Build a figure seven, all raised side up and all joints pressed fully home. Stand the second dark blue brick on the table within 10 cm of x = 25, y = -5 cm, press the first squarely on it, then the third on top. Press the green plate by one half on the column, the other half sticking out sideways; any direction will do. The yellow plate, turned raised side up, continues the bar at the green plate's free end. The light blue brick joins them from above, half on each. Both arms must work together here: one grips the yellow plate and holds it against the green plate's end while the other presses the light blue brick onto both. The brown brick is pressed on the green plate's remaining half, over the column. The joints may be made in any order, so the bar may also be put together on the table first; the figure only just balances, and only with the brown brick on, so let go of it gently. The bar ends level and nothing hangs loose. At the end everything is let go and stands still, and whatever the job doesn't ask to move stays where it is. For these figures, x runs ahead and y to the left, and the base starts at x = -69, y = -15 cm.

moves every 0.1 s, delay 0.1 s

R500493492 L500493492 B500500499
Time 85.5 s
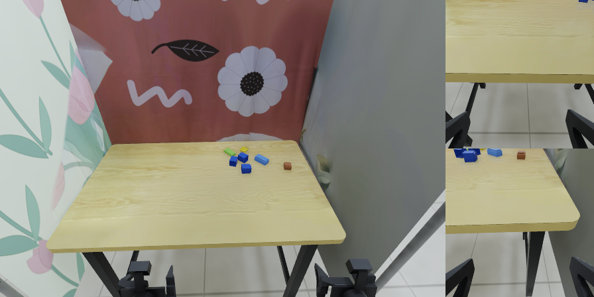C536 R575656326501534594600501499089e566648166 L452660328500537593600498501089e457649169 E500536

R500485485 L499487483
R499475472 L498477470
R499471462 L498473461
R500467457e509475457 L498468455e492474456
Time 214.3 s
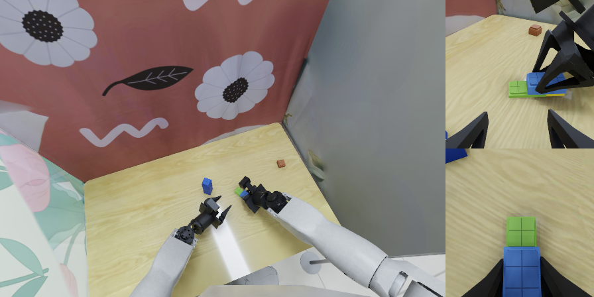C561 R520735323455580540566500575031e605641226 L500724313568530567571498429055e437646190 E500561

R498502498 L501509504
R498502498 L501510504
R498503497 L502507504
R499504497 L501506504
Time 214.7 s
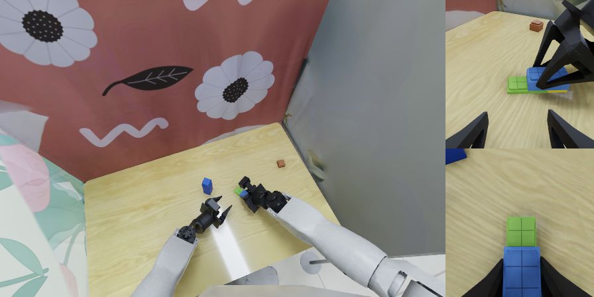C561 R519735323455580540566500575031e604642226 L500728314567530567571499430055e439647193 E500561

R499504497 L501506504
R499504496 L501505503
R500506496 L501501502
R500507495 L500499502
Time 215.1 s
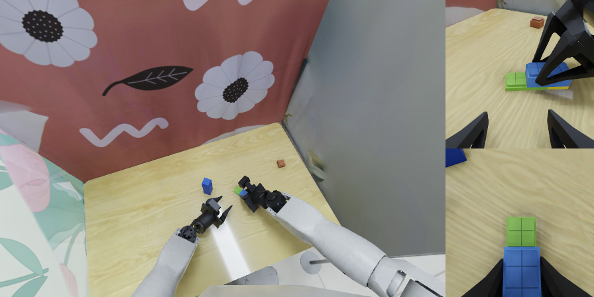C561 R519735324454579541566500575032e604642226 L501730315567530567571499430055e440648195 E500561

R500507495 L500499502
R501506495 L500499502
R501505495 L500499502
R502505495
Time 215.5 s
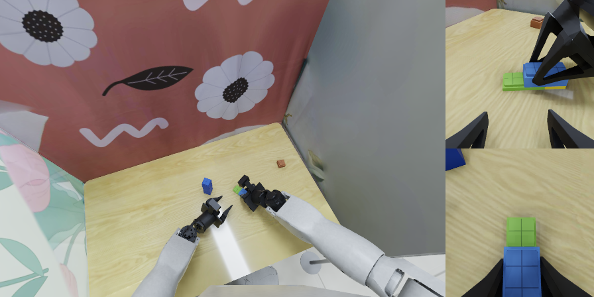C561 R518735325454578541566500575032e603642227 L501730315567530568571499430055e440648195 E500561

R502505495
R501504495
R501504495
R501504495
R501503496
R500501497
R501501497499500499525
R501501496499500499525
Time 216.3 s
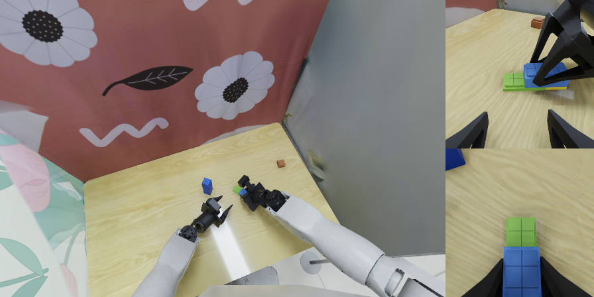C561 R518736325454579541566499575035e603642227 L501730315567530568571499430055e440648195 E500561

R500500497499500499517
R499500498
R499499498
R498499498
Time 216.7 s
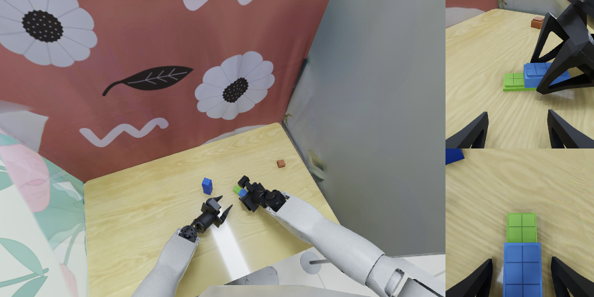C561 R519736324455580540566500575055e603642227 L501730315567530568571499430055e440648195 E500561

hold
R500489499
R499478500
R508465506500503501500
R520460514500507500500
R531473520501510499500
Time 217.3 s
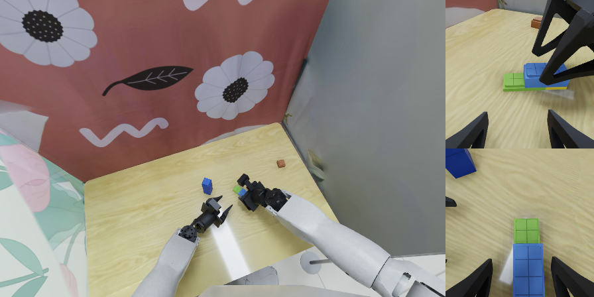C561 R519728324456580540568500573055e606641225 L501730315567530568571499430055e440648195 E500561

R534490520500511499500
R532500516499512500500
R520501508499507500500
R519502508499507500500
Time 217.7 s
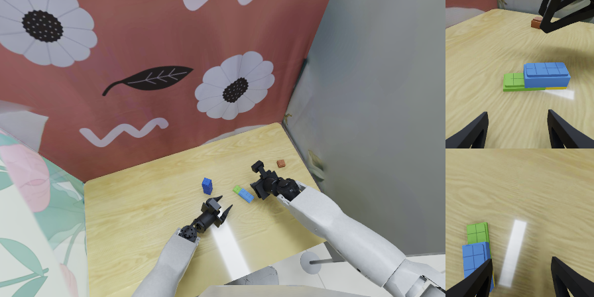C561 R532721334463580548578499562055e609640224 L501730315567530568571499430055e440648195 E500561

R526501516499510500500e494502495
R533501521499513500500
R521501513500509500500
R517502510499507500500
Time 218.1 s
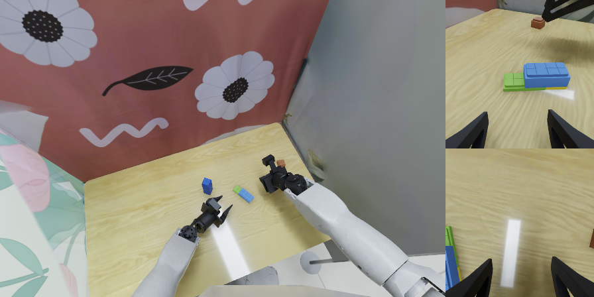C561 R543721341471580553586498551055e608641222 L501730315567530568571499430055e440648195 E500561

R522503513499509501500
R529501519499512500500
R522499515500509500500
R518500514500508500500
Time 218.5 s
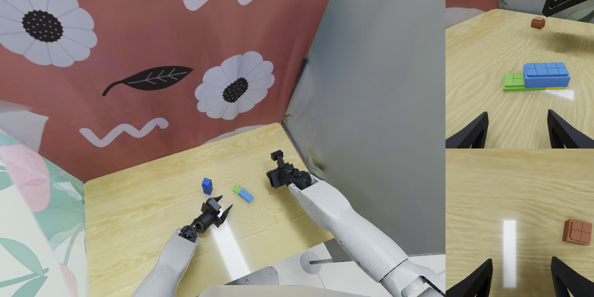C561 R552722346477580555592499539055e606641223 L501730315567530568571499430055e440648195 E500561

R519500515499509501500
R517500514499508501500
R516498514500507500500
R513498511500505500500
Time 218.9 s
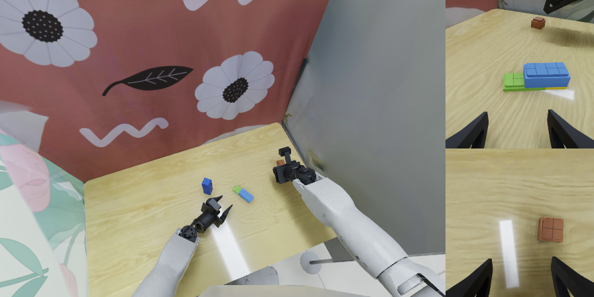C561 R560724350483581556596499529055e604642223 L501730315567530568571499430055e440648195 E500561

R509497510500504501500
R507497509500504501500
R508497508500503500500
R506497507500503500500
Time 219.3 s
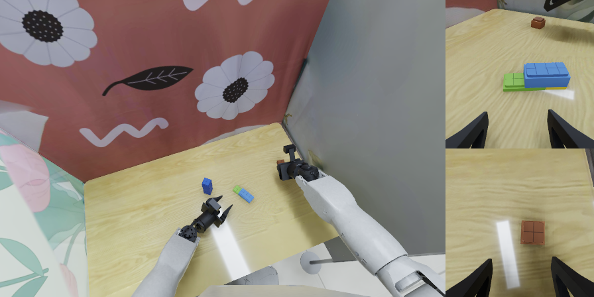C561 R564724353487581557597499524055e603642225 L501730315567530568571499430055e440648195 E500561

R506497507
R506498507500503500500
R506497508500503501500
R504497506
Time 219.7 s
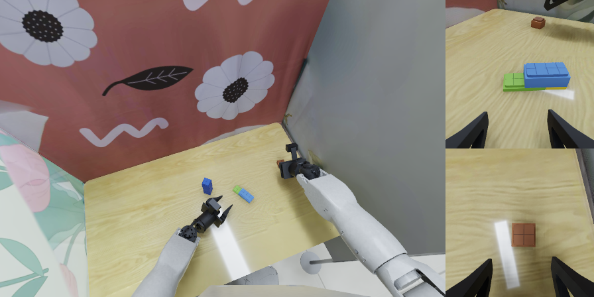C561 R567724354489581557598499521055e603642225 L501730315567530568571499430055e440648195 E500561

R501496504
R500497503
R500497503
R500497503
R500497503
R500497503
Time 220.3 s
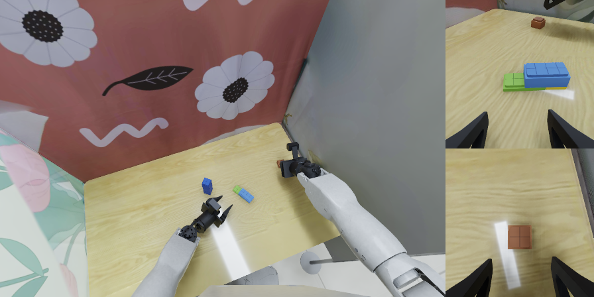C561 R568724355489581557598499519055e602642226 L501730315567530568571499430055e440648195 E500561

R500498502
hold
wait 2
R499505503
R498511506
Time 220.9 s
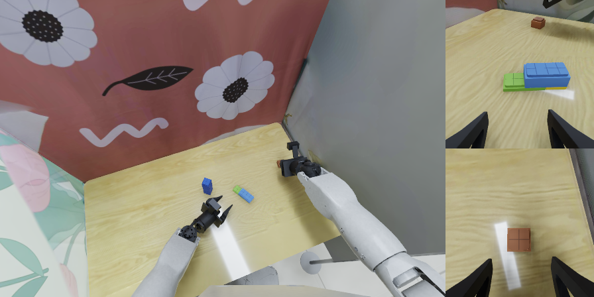C561 R568724356489581557598500519055e602642227 L501730315567530568571499430055e440648195 E500561

R496516510
R493516511501499500500
R493515510
R495508506
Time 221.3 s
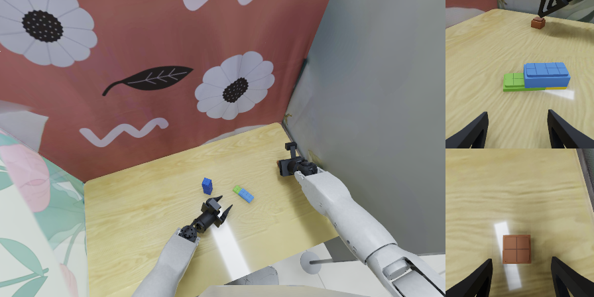C561 R567731359489581557598500519055e598643231 L501730315567530568571499430055e440648195 E500561

R498506506
R498507506
R498506506
R496503504
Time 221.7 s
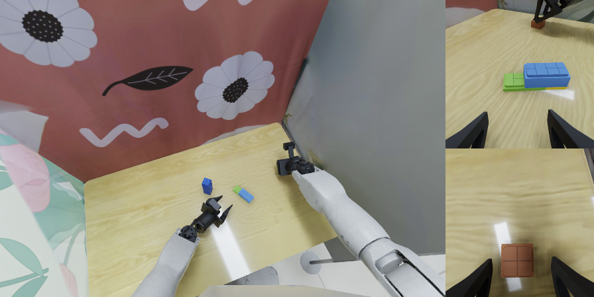C561 R567734361489581557598500518055e596643235 L501730315567530568571499430055e440648195 E500561

R497503503
R498505504
R499504504
R497502504
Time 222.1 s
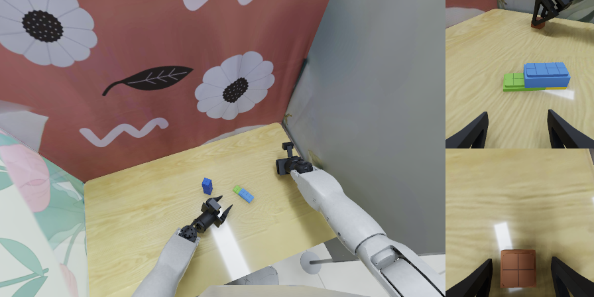C561 R566736363489581557598500518055e594643237 L501730315567530568571499430055e440648195 E500561

R497502503
R498501502
hold
hold
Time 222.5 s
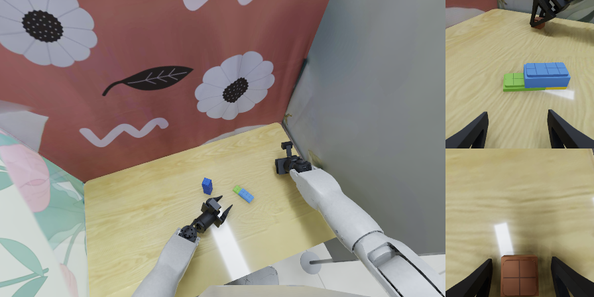C561 R566737364489581557598500518055e593642238 L501730315567530568571499430055e440648195 E500561

hold
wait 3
R500499500501500500467
R500499500500500500467
R500499499500500500481
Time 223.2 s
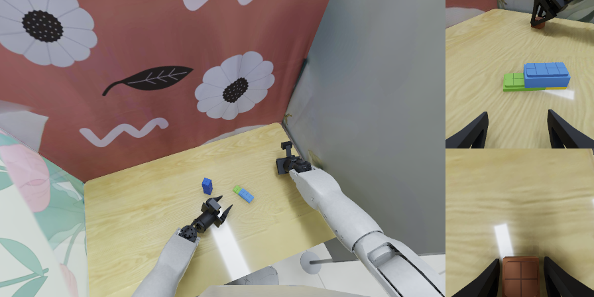C561 R566737364489581558598500519036e593642238 L501730315567530568571499430055e440648195 E500561

R500500499500500500491
R500500499500500500491
R500499499500500500491
R500492499
R499483499
R493471496500497500490
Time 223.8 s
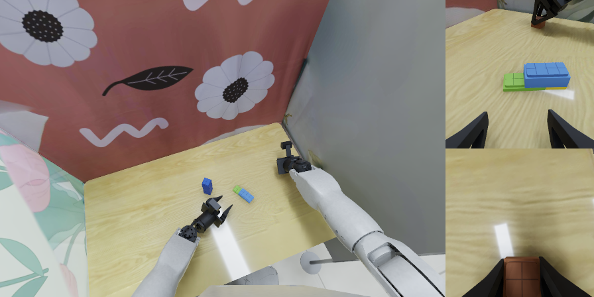C561 R565735364489581558598500520031e594642238 L501730315567530568571499430055e440648195 E500561

R489465491500495500490
R482476486500492500490
R475491482500490499490
R469498480499488499490
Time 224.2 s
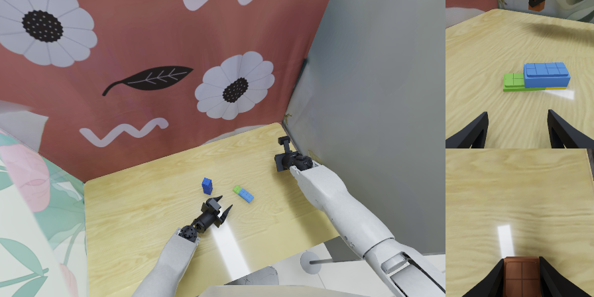C561 R558723362484580558596499528031e599642233 L501730315567530568571499430055e440648195 E500561

R479501485499493500490
R481499488500493501490
R477496488500491500490
R471496484500488499490
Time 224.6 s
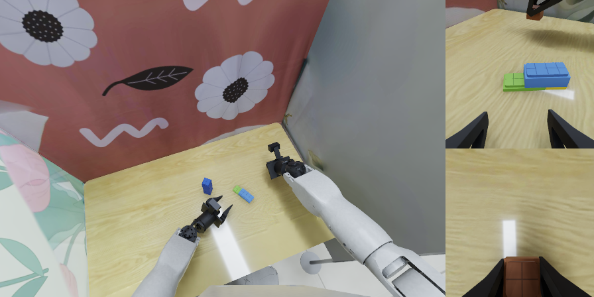C561 R548725354477581553592500540031e600642232 L501730315567530568571499430055e440648195 E500561

R480496491500493500490
R480496492500493500490
R475495490501490500490
R469495486501488500490
